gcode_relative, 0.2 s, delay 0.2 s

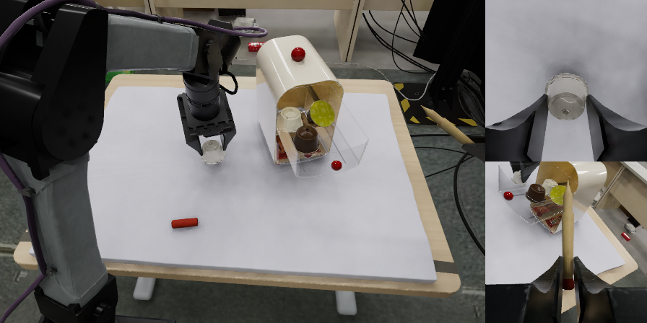R 256 -227 196, 51 86 1, 79 -47 39, 11. L 366 190 56, 31 9 -95, 32 -95 2, 43. Camera -116 73 557, 66 7 -75, 8 -100 -3

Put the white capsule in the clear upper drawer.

T1 G91 G1 X0.0 Y0.0 Z0.0 A0.0 B0.0 C0.0 S0.0
T2 G91 G1 X-3.3 Y-9.8 Z18.3 A-3.5 B1.1 C0.0 S30.8
